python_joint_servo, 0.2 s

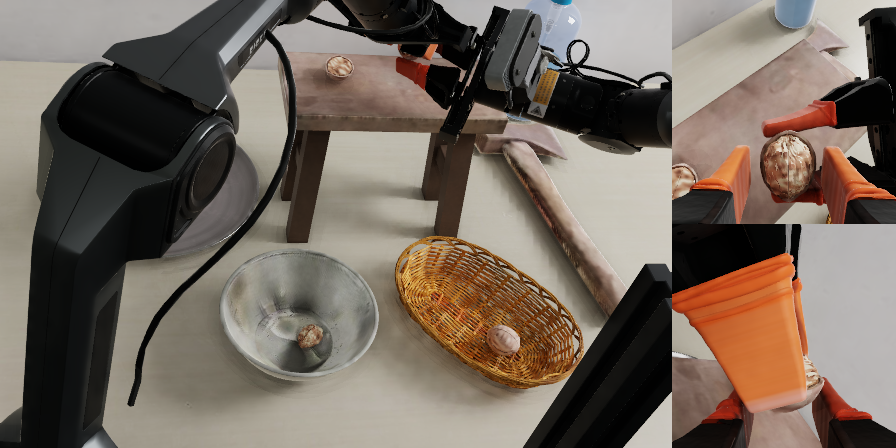R joints 6 108 -63 -61 -54 19, 421 -23 262, 49 87 -2, 78 -43 45, 34. L joints -33 106 -105 -14 50 10, 413 -11 285, 49 -51 -71, -65 -76 10, 40. Camera -263 201 704, 68 -18 -71, -11 -98 14
right.servo_j([0.101, 1.890, -1.104, -1.058, -0.950, 0.324])
right.gripper.move(0.034)
left.servo_j([-0.574, 1.857, -1.833, -0.251, 0.873, 0.176])
left.gripper.move(0.040)

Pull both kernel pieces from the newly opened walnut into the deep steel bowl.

right.servo_j([0.100, 1.895, -1.099, -1.051, -0.955, 0.313])
right.gripper.move(0.027)
left.servo_j([-0.572, 1.852, -1.820, -0.265, 0.854, 0.195])
